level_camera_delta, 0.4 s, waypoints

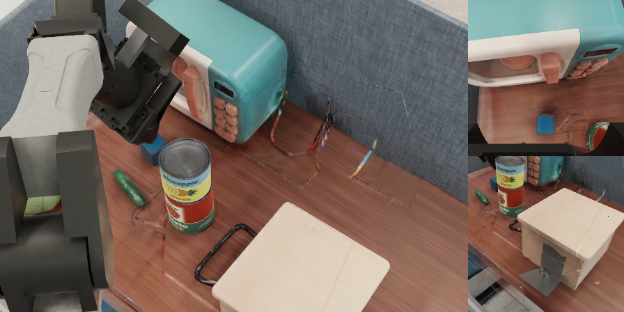R -132 758 541, 37 84 38, 71 0 -70, 49. Camera 849, 0 84 55, 100 0 0

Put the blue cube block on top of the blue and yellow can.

R504528503498506497501
